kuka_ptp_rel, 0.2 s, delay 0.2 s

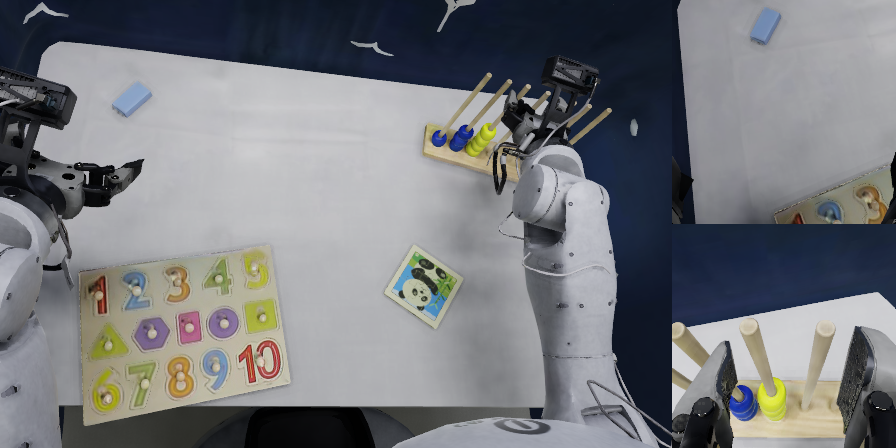R joints -69 -85 87 -92 -90 18 37, 604 -301 189, 89 -24 -38, -27 -96 -1, 62. L joints 87 -74 -112 -118 58 -24 -64, 464 353 241, 81 -19 -56, -25 -97 -3, 120. Camera 147 196 850, 34 -22 -92, -7 -98 21

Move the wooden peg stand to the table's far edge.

R: PTP_REL {A1 0.07, A2 0.01, A3 -0.11, A4 0.19, A5 -0.27, A6 0.05, A7 -0.17}
R: GRIP(20.5)
